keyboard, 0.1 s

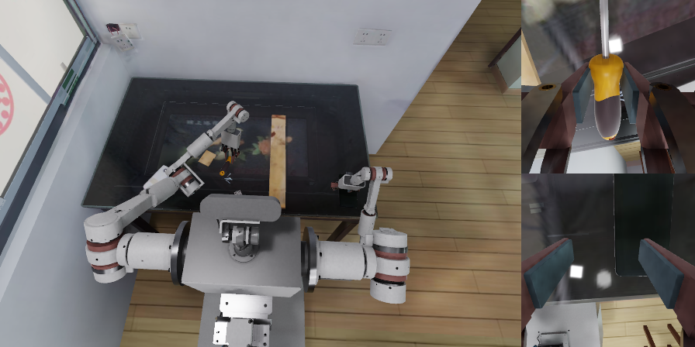R 367 1161 519, 2 97 25, 99 2 -13, 60. L -155 1195 697, -12 97 -23, 91 1 -42, 25. Camera 1260, 0 89 46, 100 0 0

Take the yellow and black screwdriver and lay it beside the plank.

R> a22 r6 w11 k1 e5 j2 x1 L> d2 r9 w1 q7 x13
